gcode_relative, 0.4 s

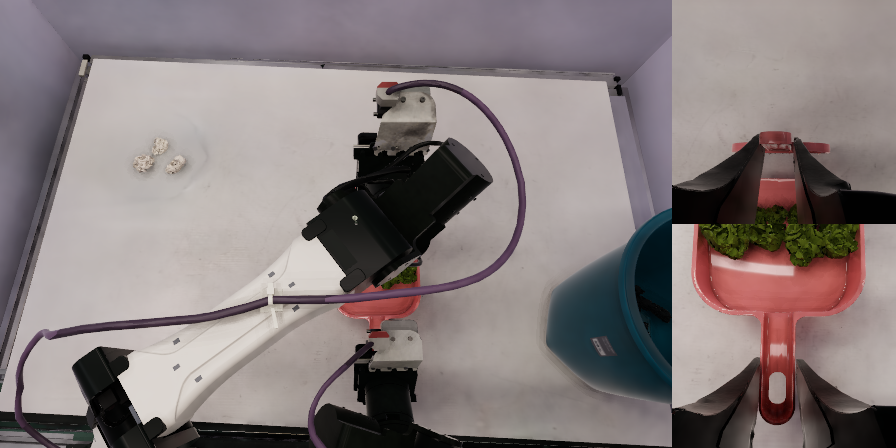R 195 -64 87, 85 4 -52, 5 -100 1, 25. L 418 -50 227, 84 5 -54, 5 -100 0, 21. Camera 147 2 763, 34 1 -94, 4 -100 1

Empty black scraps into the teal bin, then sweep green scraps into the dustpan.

T1 G91 G1 X-1.8 Y-0.1 Z0.2 A0.1 B-0.8 C0.0 S0.0
T2 G91 G1 X-0.1 Y-0.3 Z0.4 A0.0 B0.0 C0.0 S0.0
